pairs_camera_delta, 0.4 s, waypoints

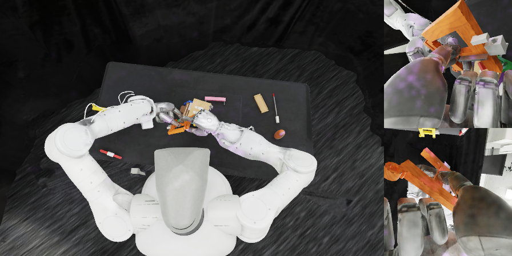R -41 -19 1106, -82 0 58, 32 83 46, 10, tips -40 -86 194, -40 -102 194, -24 -78 98, -3 -82 92, 18 -87 80. L -55 -20 1110, 63 69 37, 11 -55 83, 13, tips -41 82 193, -42 103 194, -25 75 101, -5 78 96, 15 80 86. Camera 1288, -1 -30 -96

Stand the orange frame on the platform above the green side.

R: rotation rx=-0.1 ry=+0.1 rz=+0.0 grip=-10 ring ring_x=+0 ring_y=+0 ring_z=+0 | L: position x=+0 y=+0 z=+0 rotation rx=+0.1 ry=-0.1 rz=+0.1 grip=+6 thumb thumb_x=-1 thumb_y=-3 thumb_z=+1 little little_x=+0 little_y=+0 little_z=+0
